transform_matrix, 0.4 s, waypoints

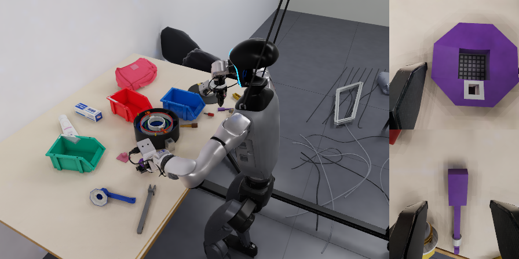R 246 -265 48, -6 -4 -100, 58 -81 -1, 42. L 304 207 19, 63 -32 -70, -45 -89 1, 62. Camera -285 827 881, 40 -66 -64, -85 -52 0
right matrix: 0.809 0.585 -0.063 0.246 0.584 -0.811 -0.036 -0.265 -0.072 -0.007 -0.997 0.048; gripper: 0.042
left matrix: 0.631 -0.447 0.634 0.304 -0.309 -0.894 -0.323 0.207 0.712 0.008 -0.702 0.019; gripper: 0.062

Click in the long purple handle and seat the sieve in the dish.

right matrix: 0.808 0.586 -0.059 0.247 0.585 -0.811 -0.034 -0.266 -0.068 -0.007 -0.998 0.036; gripper: 0.038
left matrix: 0.628 -0.450 0.635 0.300 -0.314 -0.893 -0.323 0.210 0.712 0.003 -0.702 0.029; gripper: 0.063
